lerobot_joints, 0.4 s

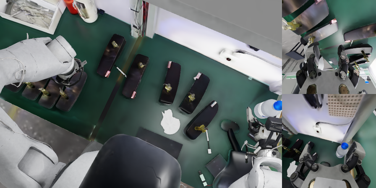R joints -86 -76 121 -128 -50 -26 60, 458 -347 270, 94 24 -25, 25 -97 -1, 120. L joints 110 61 -84 -121 -130 33 -6, 306 340 166, -3 1 -100, 92 -40 -3, 57. Camera 187 2 1227, 15 7 -99, 41 -91 0
{"right_j1.pos": -86.3, "right_j2.pos": -76.4, "right_j3.pos": 121.2, "right_j4.pos": -127.6, "right_j5.pos": -49.6, "right_j6.pos": -25.7, "right_j7.pos": 59.5, "right_grip.pos": 100, "left_j1.pos": 110.0, "left_j2.pos": 61.4, "left_j3.pos": -84.4, "left_j4.pos": -120.6, "left_j5.pos": -129.7, "left_j6.pos": 33.1, "left_j7.pos": -6.4, "left_grip.pos": 47}

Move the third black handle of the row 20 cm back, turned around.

{"right_j1.pos": -86.3, "right_j2.pos": -76.4, "right_j3.pos": 121.2, "right_j4.pos": -127.6, "right_j5.pos": -49.6, "right_j6.pos": -25.7, "right_j7.pos": 59.5, "right_grip.pos": 100, "left_j1.pos": 104.4, "left_j2.pos": 59.5, "left_j3.pos": -77.5, "left_j4.pos": -127.3, "left_j5.pos": -126.6, "left_j6.pos": 30.8, "left_j7.pos": -5.4, "left_grip.pos": 48}
